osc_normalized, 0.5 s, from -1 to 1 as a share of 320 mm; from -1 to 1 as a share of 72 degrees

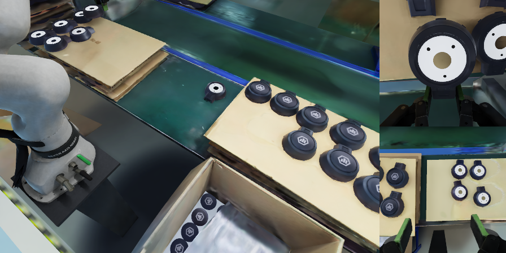R 350 -523 391, 49 -1 -87, 2 -100 2, 91. L 593 944 156, 0 0 -100, 2 100 0, 41. Camera -44 -21 626, 49 32 -81, 57 -82 2

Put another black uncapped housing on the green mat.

[0.000, 0.000, 0.000, 0.000, 0.000, 0.000, -1.00, -0.030, -0.151, -0.001, 0.000, 0.002, -0.114, 0.96]
